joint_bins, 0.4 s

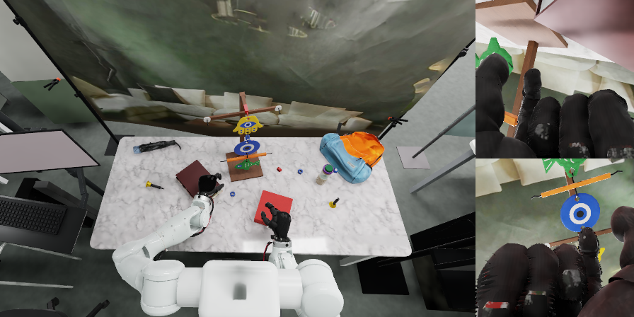R joints -129 -73 72 -115 -67 8 -50, 323 -107 221, 61 73 -31, -76 43 -49, 23, tips -22 -149 180, -17 -171 174, -14 -128 91, -2 -131 77, 6 -133 70. L joints 68 -44 -26 -96 20 29 31, 499 103 123, 32 -73 -60, 94 33 9, 22, tips -31 148 194, -14 167 190, -29 126 96, -17 127 82, -2 122 75. Camera -26 -5 1291, 49 2 -87, 1 -100 -1

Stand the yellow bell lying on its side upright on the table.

128 128 128 128 128 128 128 70 128 128 128 128 128 128 128 128 128 128 128 128 128 128 128 104 177 141 127 170 106 83 66 128 128 128 128 128 128 128 128 128 128 128 128 128 128 128
